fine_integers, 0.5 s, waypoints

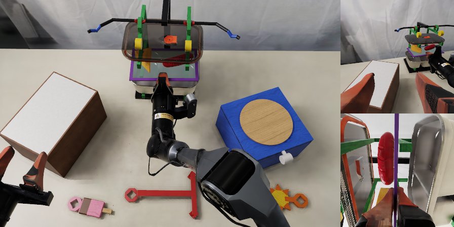R 502 -2 158, 100 0 -2, -2 -1 -100, 4. L 193 255 319, 97 -18 -18, -19 -98 -2, 59. Camera -20 -20 849, 50 0 -86, 1 -100 0
50164,-167,15772,-12261,12205,-12093,392,19280,25457,31924,23210,-2409,19420,5886

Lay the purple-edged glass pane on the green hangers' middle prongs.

52688,-393,16467,-11830,12532,-12336,0,19262,25435,31924,23207,-2419,19410,6011
